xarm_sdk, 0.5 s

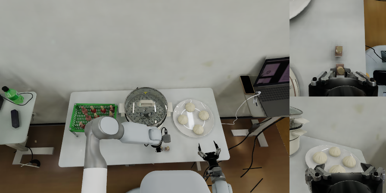R 389 -383 174, 95 -2 -32, 7 -96 25, 90. L 389 -99 46, 0 -22 -97, -100 -1 0, 20. Camera 76 37 1348, 49 -3 -87, -3 -100 1
right.set_servo_cartesian([389.2, -382.8, 174.2, 142.0, -65.7, 39.6])
right.set_gripper_position(850)
left.set_servo_cartesian([388.7, -98.6, 46.0, 179.9, -12.8, -89.5])
left.set_gripper_position(192)

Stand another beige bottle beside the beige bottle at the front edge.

left.set_servo_cartesian([389.1, -102.9, 30.0, 180.0, -13.0, -89.4])
left.set_gripper_position(141)
